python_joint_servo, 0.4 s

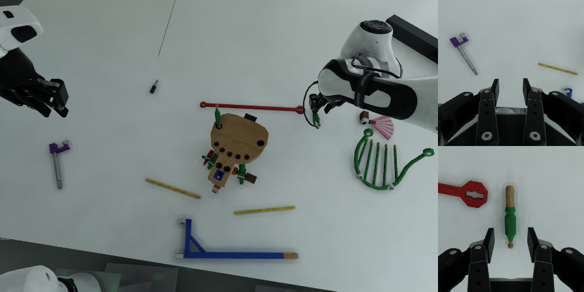R joints -1 34 12 -91 -9 126 -1, 689 -294 48, 1 -1 -100, 27 -96 1, 43. L joints 26 -34 -21 -129 -14 97 8, 392 409 317, 0 -3 -100, 9 -100 3, 38. Camera 140 8 756, 45 5 -89, 14 -99 1
right.servo_j([-0.022, 0.591, 0.203, -1.583, -0.161, 2.199, -0.012])
right.gripper.move(0.043)
left.servo_j([0.453, -0.590, -0.373, -2.254, -0.237, 1.700, 0.142])
left.gripper.move(0.038)

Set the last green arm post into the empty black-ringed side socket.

right.servo_j([-0.024, 0.589, 0.204, -1.587, -0.159, 2.198, -0.014])
right.gripper.move(0.044)
left.servo_j([0.434, -0.595, -0.361, -2.278, -0.199, 1.728, 0.173])
left.gripper.move(0.037)
